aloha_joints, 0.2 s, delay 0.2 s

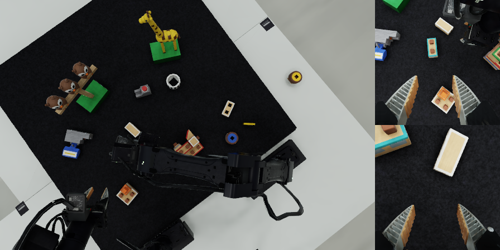R joints 50 134 110 -50 9 9, 364 102 69, 29 10 -95, 60 -79 10, 51. L joints 15 75 74 -64 27 46, 303 262 248, 46 -33 -82, -61 -79 -2, 41. Camera 294 -49 833, 5 -3 -100, -57 -82 0
[0.260, 1.311, 1.294, -1.124, 0.463, 0.796, 0.45, 0.865, 2.341, 1.926, -0.879, 0.164, 0.157, 0.57]

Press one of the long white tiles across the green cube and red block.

[0.260, 1.311, 1.294, -1.124, 0.463, 0.796, 0.44, 0.840, 2.379, 1.903, -0.649, 0.231, 0.437, 0.57]
